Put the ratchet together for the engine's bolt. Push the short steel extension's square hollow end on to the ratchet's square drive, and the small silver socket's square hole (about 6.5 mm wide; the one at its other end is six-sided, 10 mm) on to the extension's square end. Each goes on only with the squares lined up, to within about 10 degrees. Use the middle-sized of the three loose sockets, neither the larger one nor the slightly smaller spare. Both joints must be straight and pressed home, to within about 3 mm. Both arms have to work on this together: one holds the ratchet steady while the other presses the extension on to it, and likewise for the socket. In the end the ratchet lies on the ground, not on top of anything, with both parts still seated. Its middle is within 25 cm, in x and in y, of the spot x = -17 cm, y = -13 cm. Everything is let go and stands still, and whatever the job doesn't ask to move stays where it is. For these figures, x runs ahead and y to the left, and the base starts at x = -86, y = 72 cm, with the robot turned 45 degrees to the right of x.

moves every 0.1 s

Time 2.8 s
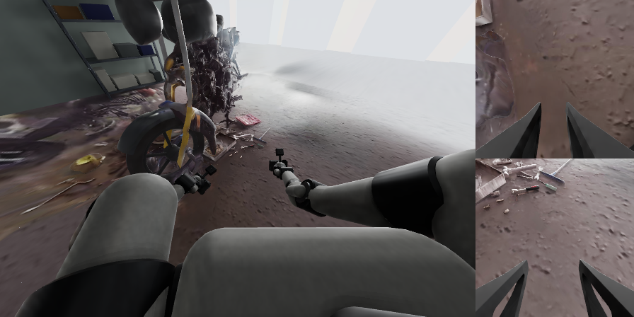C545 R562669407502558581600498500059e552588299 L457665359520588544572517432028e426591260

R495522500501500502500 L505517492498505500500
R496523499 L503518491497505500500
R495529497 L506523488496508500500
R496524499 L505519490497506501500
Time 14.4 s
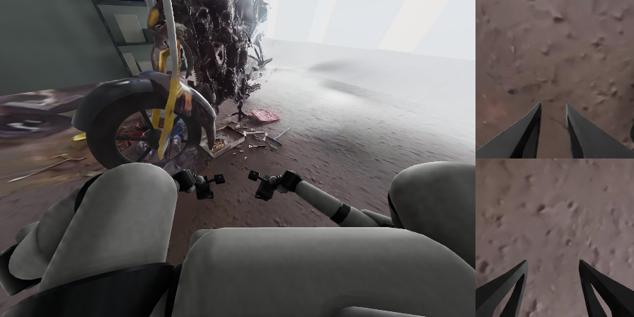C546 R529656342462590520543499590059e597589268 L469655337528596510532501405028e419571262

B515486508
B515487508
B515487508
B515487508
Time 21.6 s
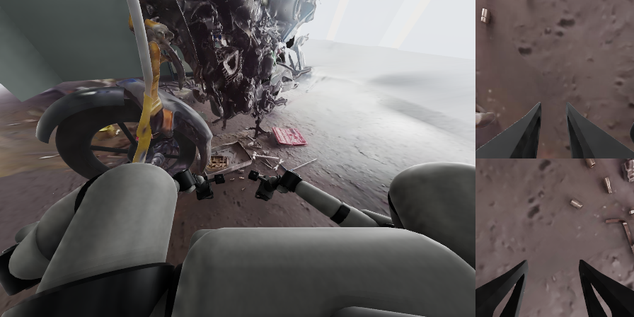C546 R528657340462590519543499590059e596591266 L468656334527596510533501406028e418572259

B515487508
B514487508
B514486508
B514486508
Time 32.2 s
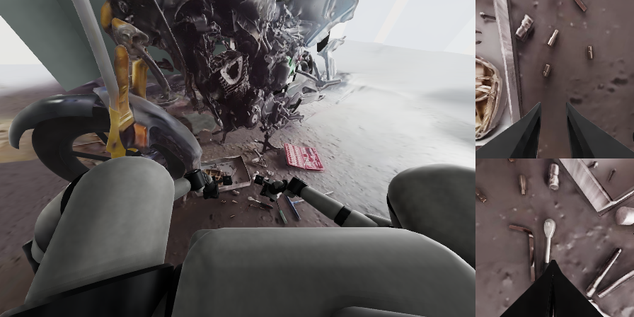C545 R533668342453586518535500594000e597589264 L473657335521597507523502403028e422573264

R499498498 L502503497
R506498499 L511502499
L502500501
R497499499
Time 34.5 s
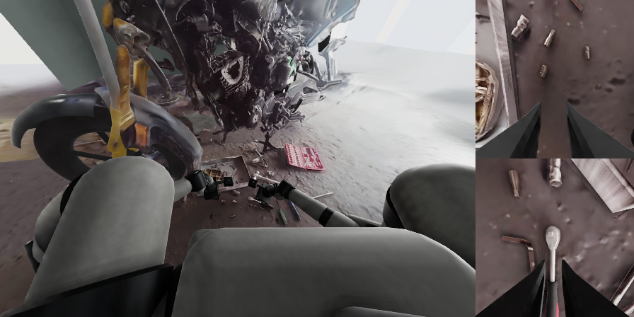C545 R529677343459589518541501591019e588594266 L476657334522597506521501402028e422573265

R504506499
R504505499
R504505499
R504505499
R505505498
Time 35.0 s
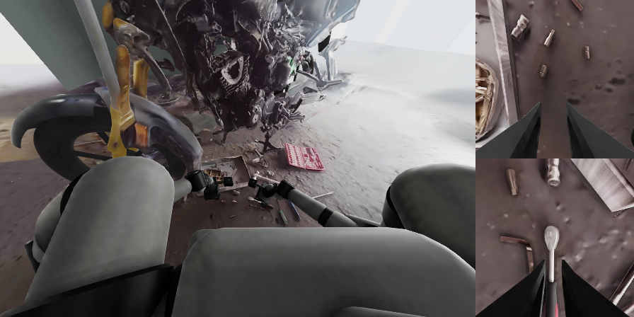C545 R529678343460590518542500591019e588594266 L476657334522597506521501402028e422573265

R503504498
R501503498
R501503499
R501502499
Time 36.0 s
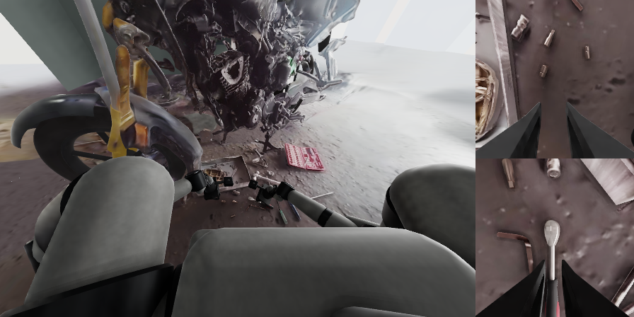C545 R530680342462591518543500591019e587595266 L476657334522597506521501402028e422573265

R499506499
R499505501
R499504501
R499506500
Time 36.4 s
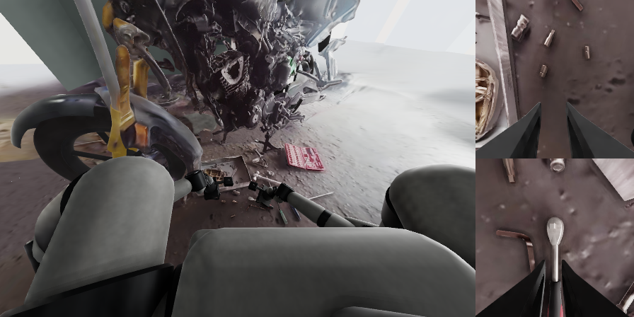C545 R530682341461591517542501591019e587595266 L476657334522597506521501402028e422573265

R498507501
R498505501
R498505501
R499505502
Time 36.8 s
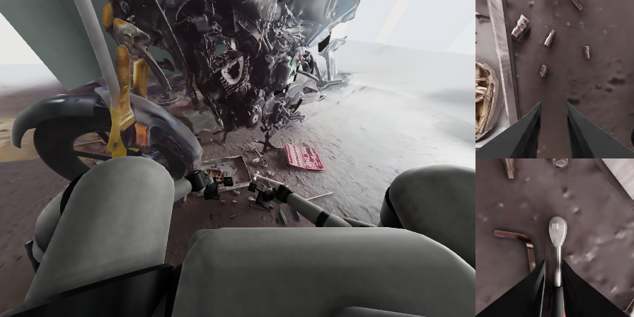C545 R530684340461591517542501591019e586596266 L476657334522597506521501402028e422573265

R499505502
R500502503
R499500503
R499499503
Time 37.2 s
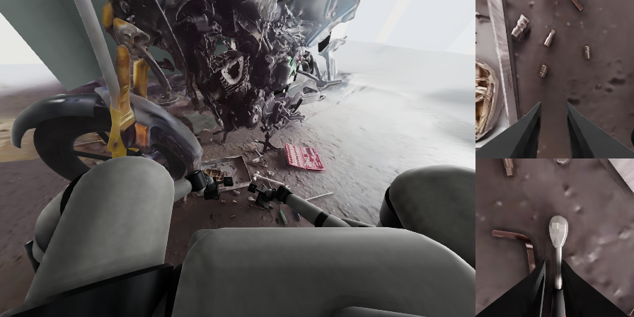C545 R530685340461591517542501591019e585596266 L476657334522597506521501402028e422573265

R500499503
R500499503
hold
hold
hold
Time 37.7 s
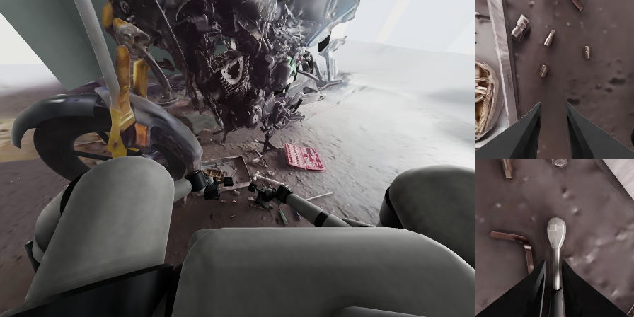C545 R530685341461590517542501591019e585596266 L476657334522597506521501402028e422573265

R500501500500499500481
R500501500500499500481
R500501499500500500493
R500501499500500500494
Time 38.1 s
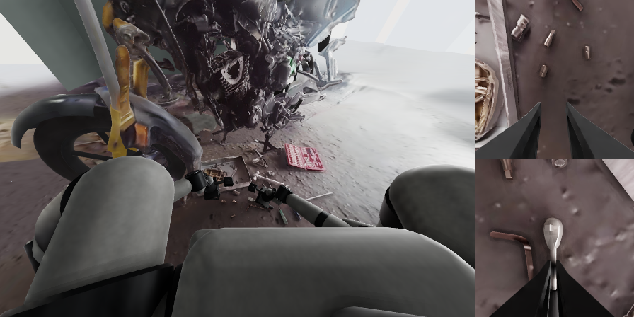C545 R530685341461590518541500591007e586596266 L476657334522597506521501402028e422573265

R500501499500500500494
R500501500500500500494
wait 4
R501486500500499501494 L500501500500500500506
R502471501500498502494 L500501500500500500506
R503469502 L500501500500500500504
R506469504501494506494 L514491503504504494500
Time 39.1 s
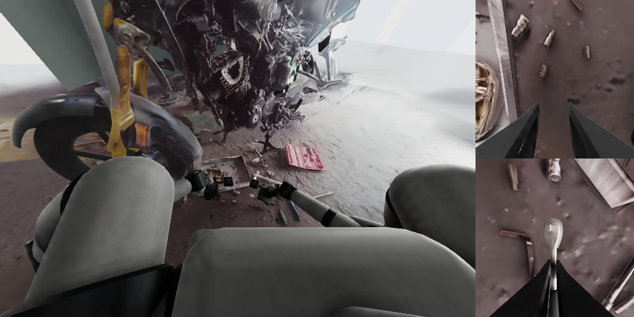C545 R531676342458589518539500592007e591593265 L476657334523597506521501402033e422573264

R507469501501489510494 L528482506507508488500
R512467503502487511494 L536477507509510484500
R516465509503488511494 L536480504508509484500
R515465508502488512494 L535480503508509485500
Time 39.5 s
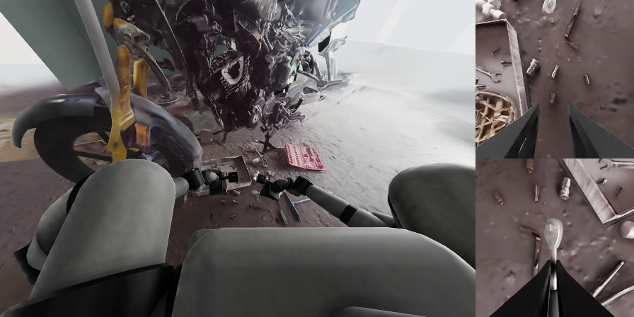C545 R534666342444582511524503597007e599587264 L487649337540591512511509401033e420573263

R516467507502488511494 L536479504508509485500
R517468507502487511494 L536477506509510484500
R519469508502487512494 L536477506509509484500
R521471508502488511494 L537477506508509484500
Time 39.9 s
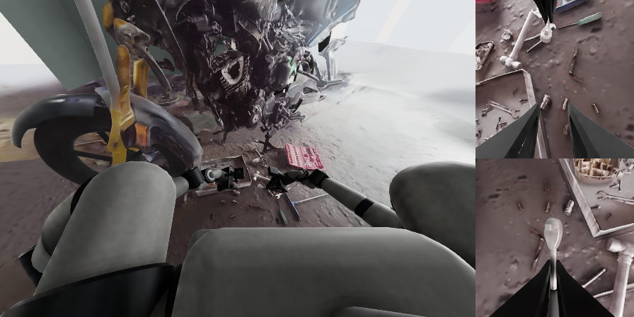C545 R541652344428570500503503600007e605582265 L503638340561577516498522402033e422576262

R519471507502488511494 L536479505508509484500
R516470507502488511494 L535480506508509485500
R517470508502489511494 L534482505507508485500
R509478507501493508494 L524488504504505489500
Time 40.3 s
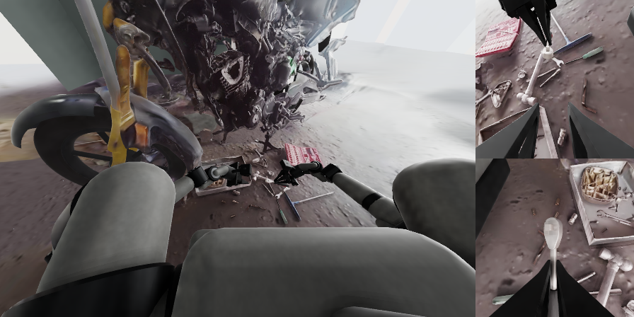C545 R549642346420560490488501599007e605580267 L516630342577562515492533406033e426581263

R501489505501497504494 L524492505504505490500
R496496502 L529493504506507489500
R496497501 L527494504505506490500
R499498500 L522500503502503494500
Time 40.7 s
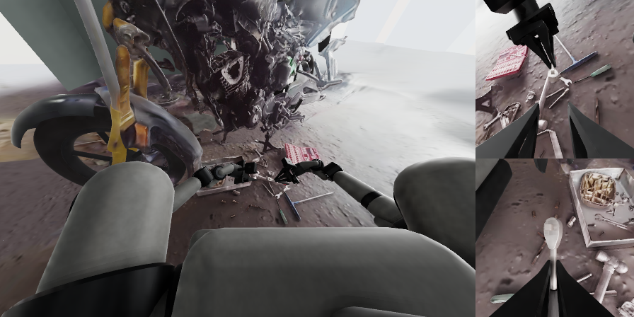C545 R549640347419558489487500599007e605580268 L525628344585551513490540409033e432586265

R498498500 L518506502
R498498500 L518507500
R499498501 L516504501
R499498501 L512504502
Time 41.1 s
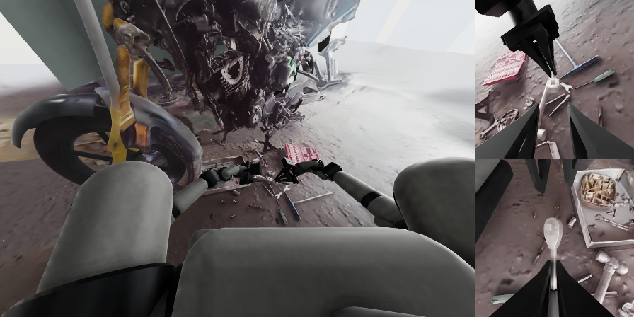C545 R549640347419558489486500599007e605580268 L531630344586550512489540409033e436589267

L509503502
L508504501
L508504501501500499500
Re502496502 L508504501
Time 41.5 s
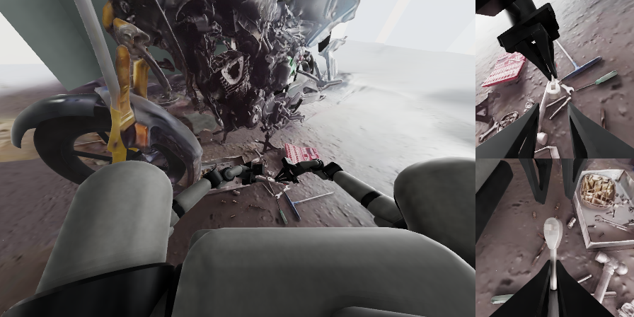C545 R549640347419558489486500599007e605579269 L534631345586550512489541409033e439590268

Re502495503 L508503501
L506502500
R503502501 L504500499
R501503499 L501501500
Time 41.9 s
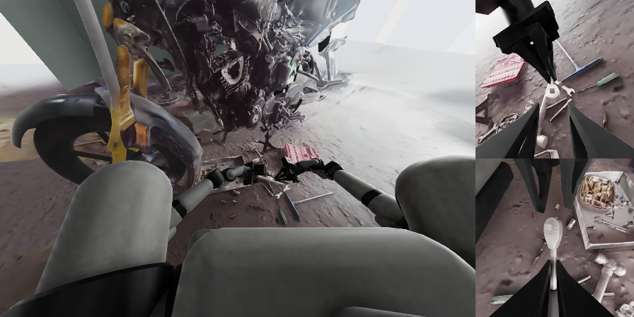C545 R549639347419558489486499599007e605578269 L535631345586550512489541409033e440591268

R500503499
hold
hold
hold
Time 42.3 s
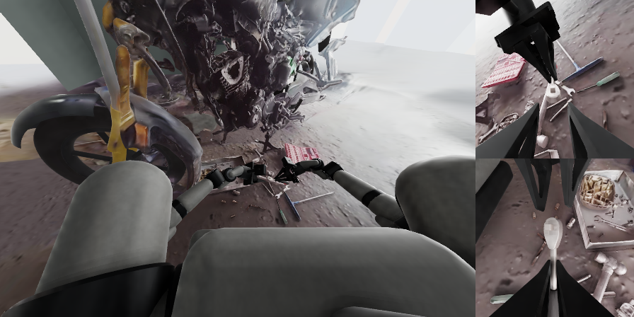C545 R549640347419558489486500599007e605578269 L535632345586549512490541409033e440591268

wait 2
L503502500
L505503501
L505503501
L505502502
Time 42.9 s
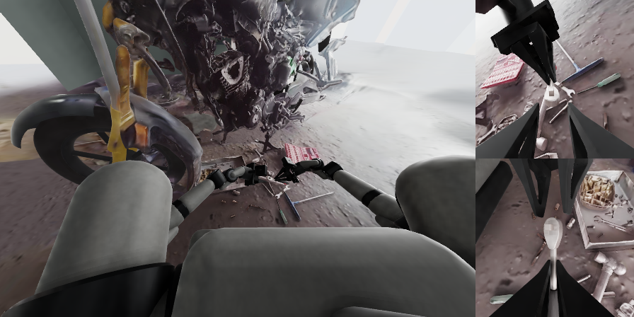C545 R549639347419558489486499599007e605578269 L537633345586549512490541409033e441592268

L505503502
L505502501
L505503501
L505503502
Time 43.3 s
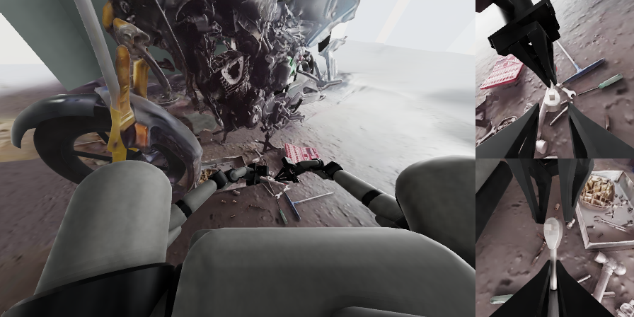C545 R549639347419558489486499599007e605578269 L539634346586549512490541409033e443592269

L504503501
L505502502
L506503502
L505502501
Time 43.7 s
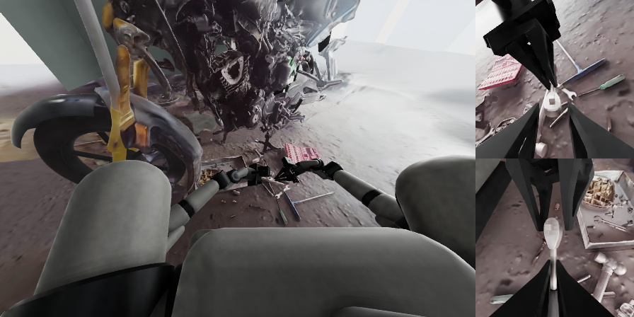C545 R549639347419558489486499599007e605578269 L541635346586549512490541409033e445593270

L505501501
L505503502
L504503501
L502501500
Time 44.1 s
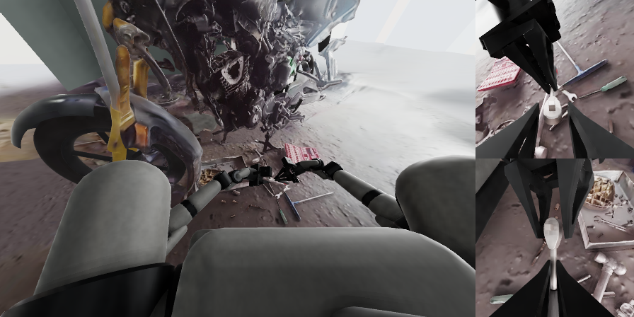C545 R549639347419558489486499599007e605578269 L542636346586549512490541409033e446594270

hold
hold
hold
L500500501500500500467
L500500501500500500467
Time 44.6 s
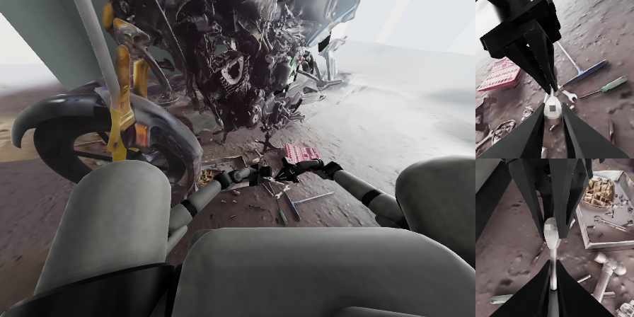C545 R549639347419558489486499599007e605578269 L542636346586549512490541409019e446594270

L500500500500500500481
L500500500500500500482
L500501500500500500482
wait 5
R500500500500500500514
hold
hold
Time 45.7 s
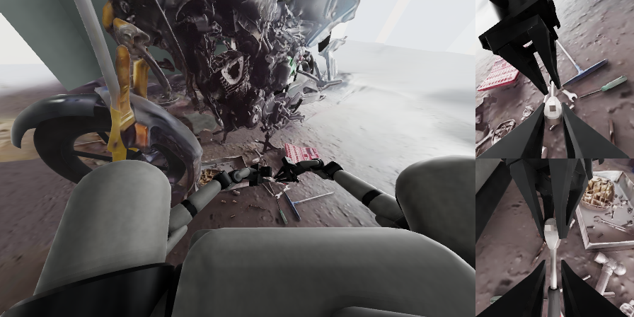C545 R549639347419557489486499599018e605578269 L542636346586549512489541409019e446594270

R501501500500500500491
R501501500500500500490
R500501500500500500494
hold
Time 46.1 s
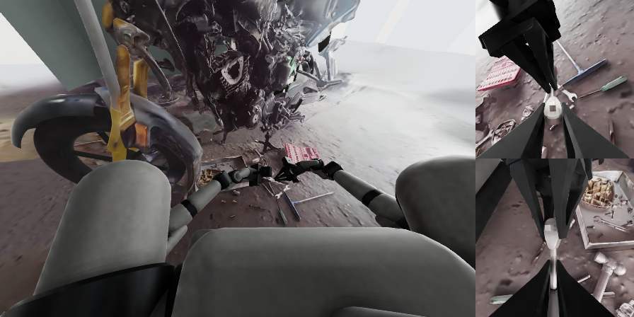C545 R549639347419557489486499599007e605578269 L542636346586549512489541409019e446594270

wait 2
L500500500506504501490
L500500500513508502490
L500500500516510502490
L501499500516509502490
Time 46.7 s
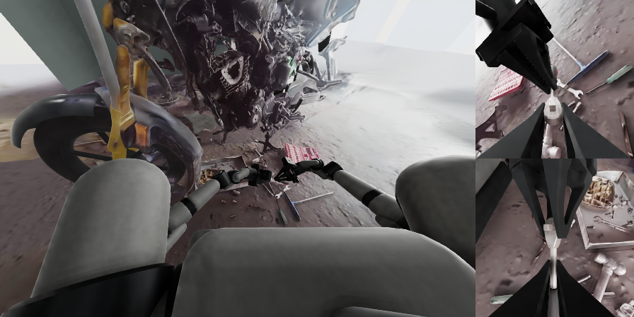C545 R549639347419557489486499599007e605578269 L542636346586549512479555419019e446593272

L501500501516509503490
L501500501517510503490
L501500501517510502490
L501499501516509502490
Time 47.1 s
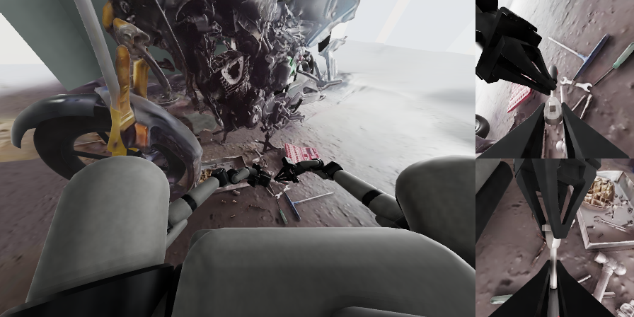C545 R549639347419557489486500599007e605578269 L542636346586550512467571438019e447591275

L501499501516509502490
L500499501516509502490
L501499500516510502490
L501499500516510502490
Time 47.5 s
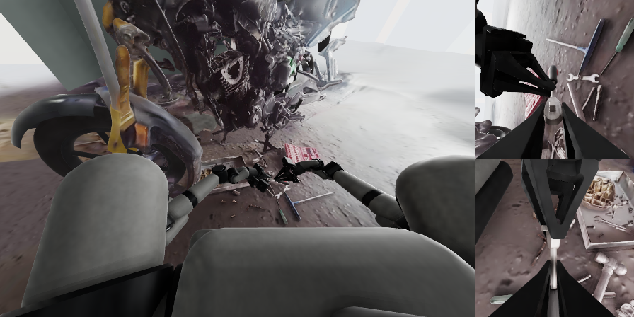C545 R549639347419557489486500599007e605578269 L542636346586550512458582461019e448590277

L501499501516510502490
L501499501516509502490
L501499500516509502490
L500499500517509502490
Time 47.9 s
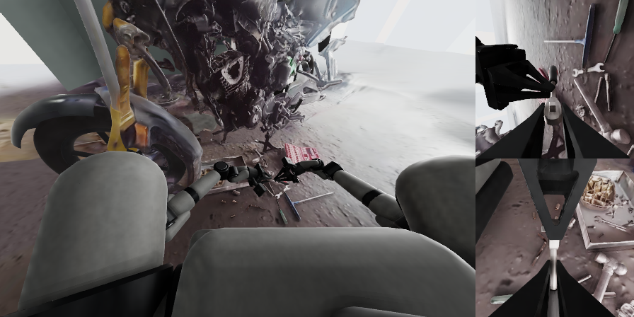C545 R549639347419557489486500599007e605578269 L543636346586550512451586486019e449589279

L500499501510506501490
L500499501503502500490
L502497501
L501497501
L501498502
L501498502
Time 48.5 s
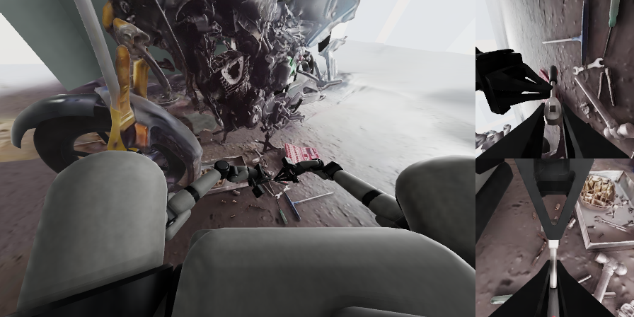C545 R549640347419557489486500599007e605578269 L542636346585551512450586493019e449589280

L501498501
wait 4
R499502499
R498503499
R497504500
R497504500
R498504500
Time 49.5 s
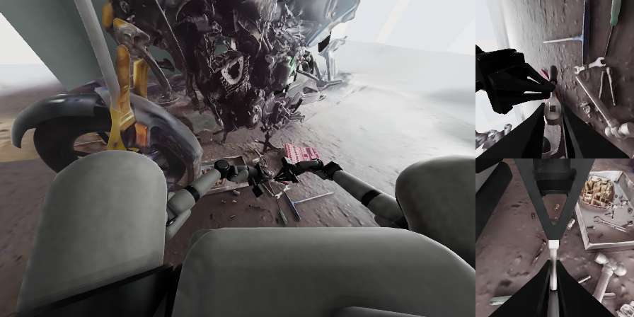C545 R548640347419557489486499599007e605578269 L542636347586550512450586493019e449588280

R499503500
R499503500
R499503500
R499502500
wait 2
R500501499500500500506
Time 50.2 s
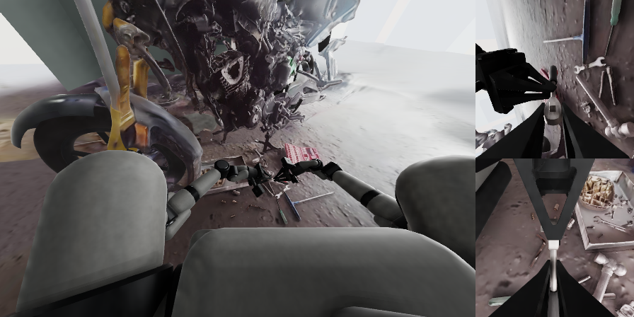C545 R548640347419557489487499599008e605579269 L542636347586550512450586493019e449588280

R500501498500500500506
R500501498
R500501498
hold
hold
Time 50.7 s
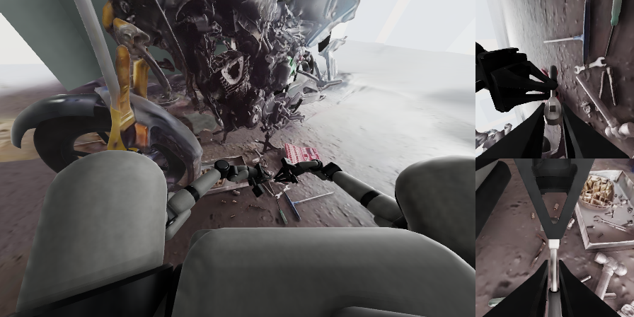C545 R548640347419557490487499599012e605579269 L542636347586550512450586493019e449588280

R500500499500500500488
R500500500500500500488
R500501500499500500494
R500501500499500500494
R500501500500500500494
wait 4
L500501500500500500514
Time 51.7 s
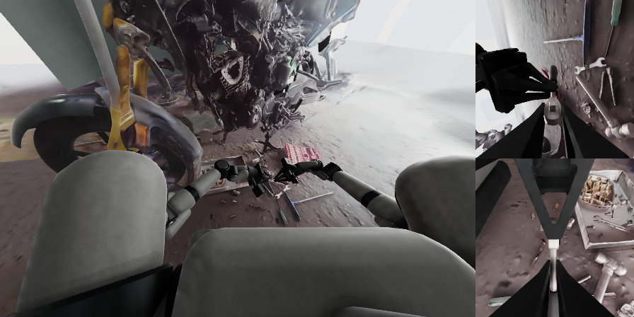C545 R548640347419557490487499599007e605579269 L542636347586550512450587493019e449588280

L500501500500500500510
L500501500500500500509
hold
L499502500
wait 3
L485496498
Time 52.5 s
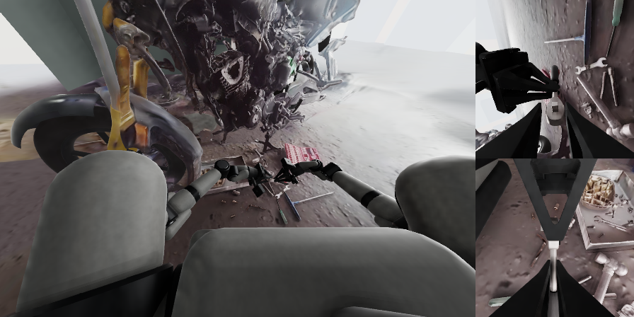C545 R548640347419557490487499599007e605579269 L542635346586550512451587494027e448588280

L471492496
L461491495500499501500
L465498496497493507500
L472504496493488511500
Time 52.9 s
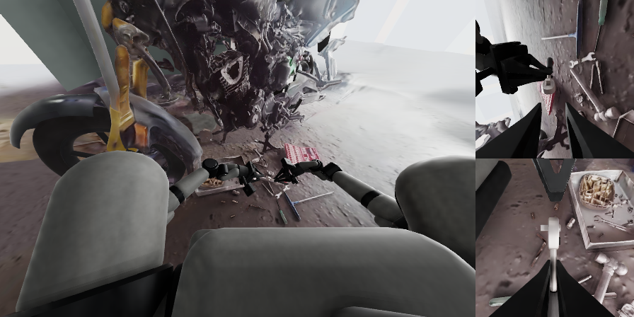C545 R548640347419557489487499599007e605579269 L530631346583554516447584489028e438584275

L475511495492486513500
L476515491491486513500
L476518492491486513500
L478518493492486512500
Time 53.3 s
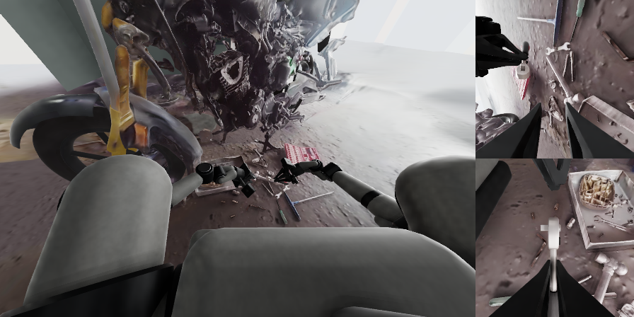C545 R548640347419557489487499599007e605579269 L521635345568569525438572469028e431582269

L480519493492486512500
L481519492491486512500
L482520492491486512500
L482519492492486512500
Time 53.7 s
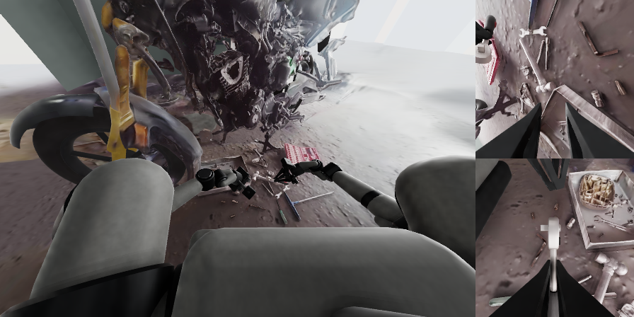C545 R548640347419557489487499599007e605579269 L513642343550582529436557448028e428581266

L482519492492487512500
L481519493492487513500
L482519495492486513500
L484518494492486512500
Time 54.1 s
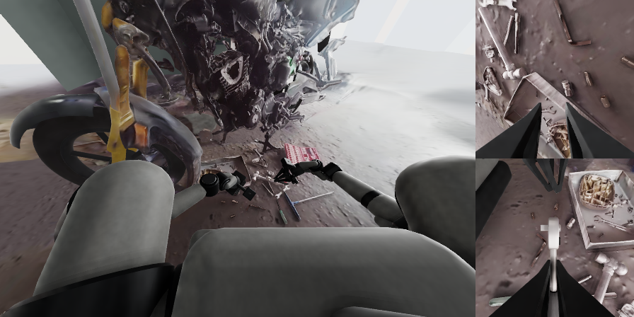C545 R548640347419557489487499599007e605579269 L505650341528592528440539430028e429583264

L487518494493486511500
L487519495493486511500
L489521496492486512500
L488523497491486512500
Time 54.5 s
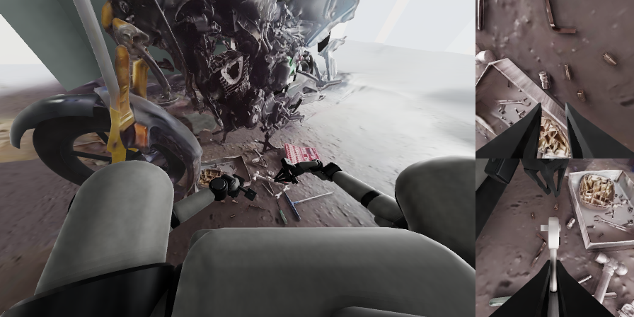C545 R548640347419557489487499599007e605579269 L499657340507597521450522416028e435587265

L491522498492486512500
L492521501493486512500
L495521501493486512500
L497522501493486511500
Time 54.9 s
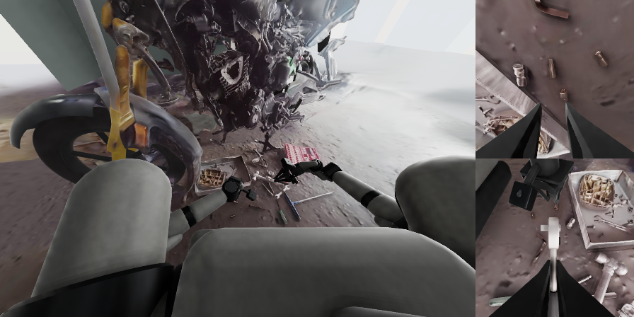C545 R548640347419557489487499599007e605579269 L495667339487599510466506406028e444592269

L501520502495491507500
L503517503498497503500e514501511
L501514503e507499509
L499512503
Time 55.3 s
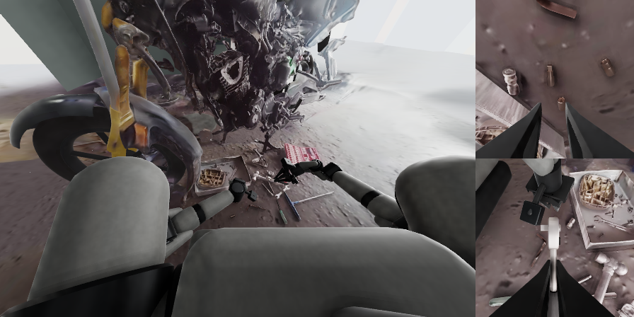C545 R548640347419557489487499599007e605579269 L495673340481598507471501404028e450593272

L499510502499499501500
L502509501
L501508501
L500508501500499500500
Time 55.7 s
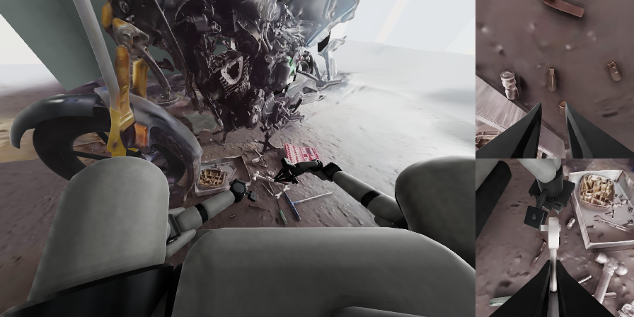C545 R548640347419557489487499599007e605579269 L495676341481598507472501404028e452594273

L499509500
L500508500
L501505499e502498504
L501502500e501498505
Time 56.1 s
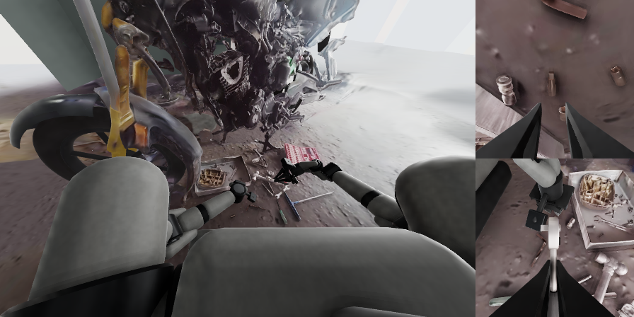C545 R548640347419557489487499599007e605579269 L495678341481598506472501404028e453594273

hold
L498500501
L498501500
hold
L500504500
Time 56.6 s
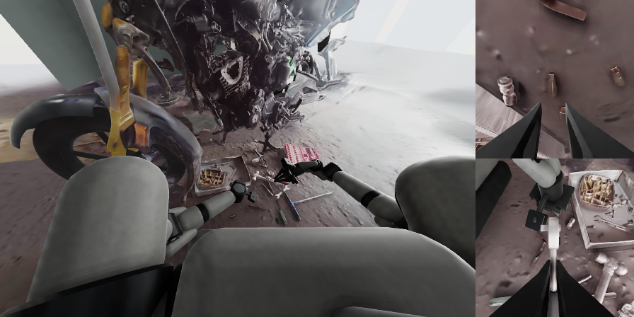C545 R548640347419557489487499599007e605579269 L495678341481598506472501404028e453594274

L501507500500499500500
L503507500
L504505501
L503507501
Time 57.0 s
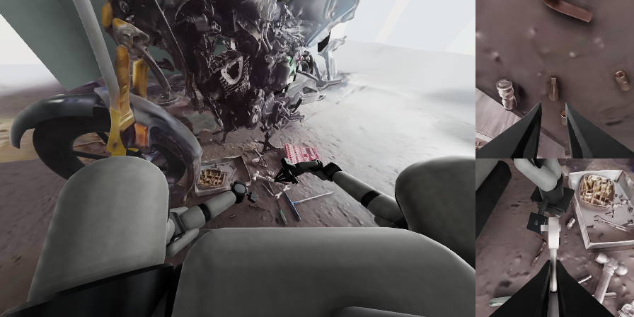C545 R548640347419557489487499599007e605579269 L496680341480598506473501404028e454594275

L502508500
L503508499499499500500
L503507500
L503507500
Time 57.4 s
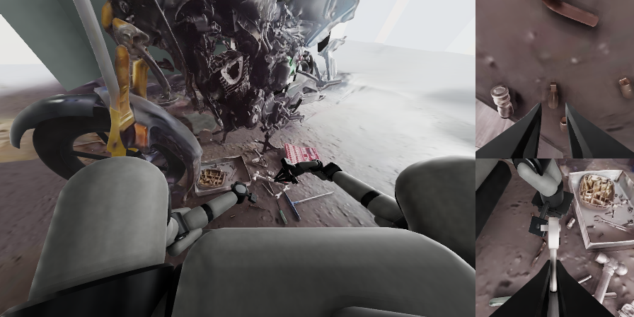C545 R548640347419557489487499599007e605579269 L496683341480598505475500403028e456595275

L502507500
L501508499
L501507499
L502505500
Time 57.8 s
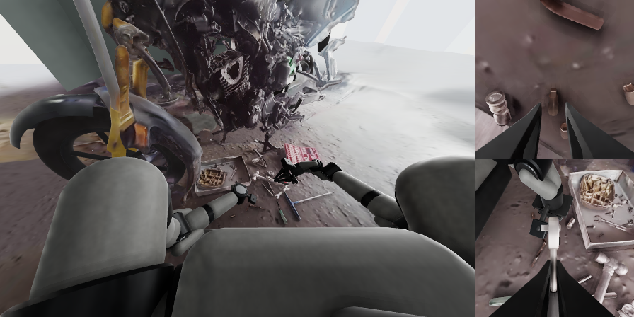C545 R548640347419557489487499599007e605579269 L496685341480598505475500403028e458595275

L502502500
hold
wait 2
L502501500
L503501499
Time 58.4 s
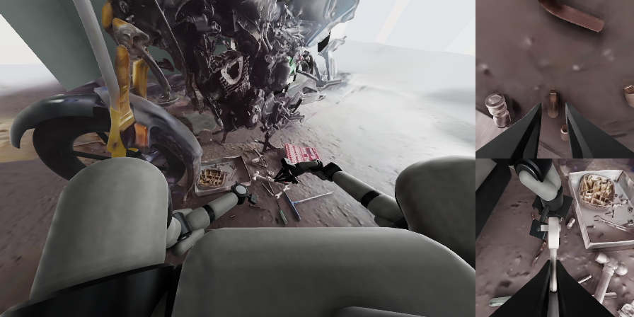C545 R548640347419557489487499599007e605579269 L496686341480598505475500403028e458596275

L503500500
L502500500
hold
hold
L501501500500500500473
